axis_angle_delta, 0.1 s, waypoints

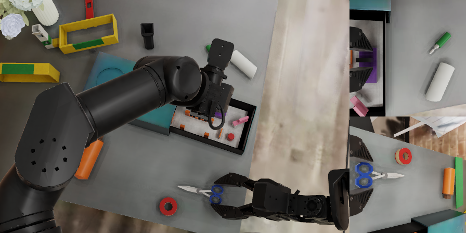R 266 -36 39, 22 67 -71, 95 -32 0, 48. L 497 -49 51, 20 -8 -98, -44 -90 -1, 29. Camera 197 81 901, 31 -4 -95, -12 -99 0

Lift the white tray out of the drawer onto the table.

right position: 0.0 0.0 0.0; rotation: 0.30 0.89 0.34 0.1; gripper: 3.7
left position: 0.0 -0.2 -0.2; rotation: -0.15 0.49 0.86 0.2; gripper: 0.0
